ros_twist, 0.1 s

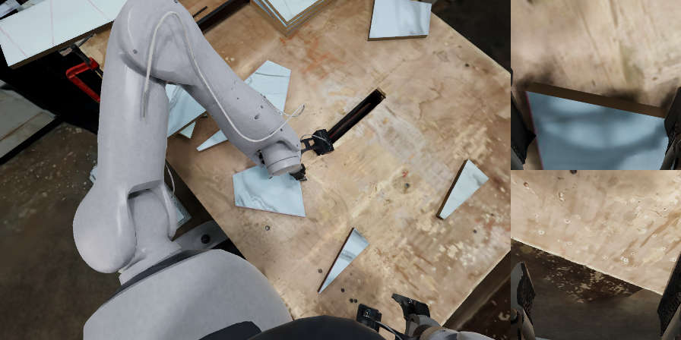R 317 -237 151, 6 -8 -100, 79 61 -1, 95. L 397 203 10, 36 -10 -93, -28 -96 -1, 98. Camera 167 119 755, 14 19 -97, 82 -58 0

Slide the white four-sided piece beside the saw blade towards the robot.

right_twist: {linear: {x: 0.000, y: 0.000, z: 0.000}, angular: {x: 0.00, y: 0.00, z: 0.00}}
right_gripper: {position: 0.095}
left_twist: {linear: {x: 0.003, y: -0.010, z: 0.014}, angular: {x: 0.00, y: -0.01, z: -0.02}}
left_gripper: {position: 0.098}
